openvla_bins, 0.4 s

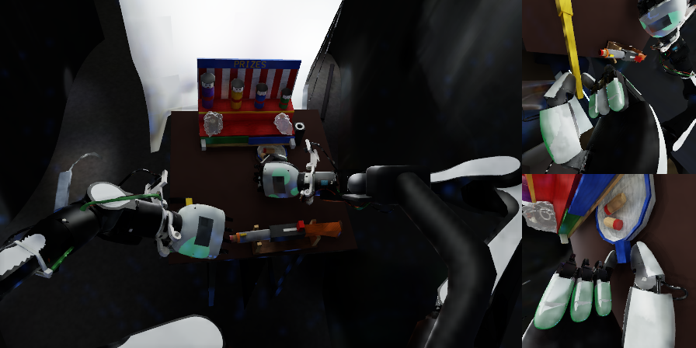R 36 -6 956, -16 30 94, 98 -4 18, 27, tips 45 98 68, 47 47 72, 21 76 6, 35 73 -11, 48 72 -25. L -142 144 712, -20 66 72, 97 5 22, 9, tips 31 -88 70, 31 -52 72, 20 -73 13, 36 -71 1, 49 -73 -16. Camera 800, 13 -54 -83

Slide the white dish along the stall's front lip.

131 123 117 127 127 128 91 128 128 128 128 128 128 128 128 128 128 128 128 128 128 128 128 128 128 128 128 128 0 128 128 128 128 128 128 128 128 128 128 128 128 128 128 128
